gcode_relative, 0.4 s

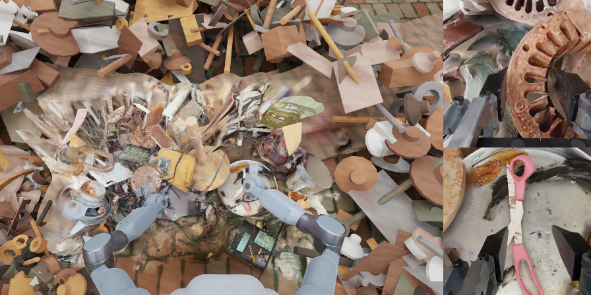R 617 -138 154, 42 -4 -91, -10 -99 -1, 45. L 509 494 85, 22 61 -76, 47 -75 -47, 40. Camera 74 5 1551, 47 1 -88, 0 -100 0

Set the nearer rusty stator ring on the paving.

T1 G91 G1 X0.0 Y0.0 Z0.0 A0.0 B0.0 C0.0 S45.7
T2 G91 G1 X-0.8 Y-1.2 Z2.3 A0.0 B0.0 C-0.1 S0.0
